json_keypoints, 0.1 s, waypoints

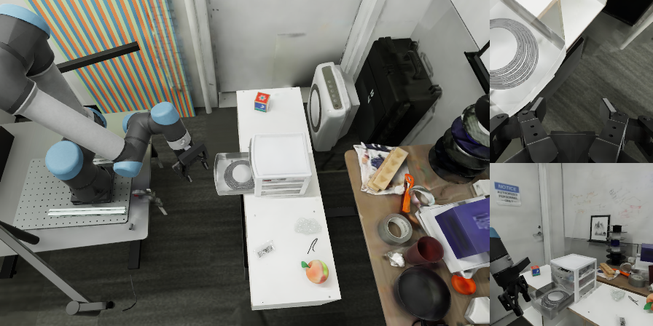R 420 -11 84, 23 -29 -93, -78 -63 0, 66. Camera 573 -531 1134, 2 46 -89, 100 -7 -1
{"arm": {"points": [392.8, 23.8, 195.7, 453.7, 15.8, 84.0, 387.0, -38.0, 84.4]}}

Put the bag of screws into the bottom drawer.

{"arm": {"points": [450.7, -83.5, 226.5, 505.9, -70.6, 112.3, 457.1, -141.5, 113.1]}}
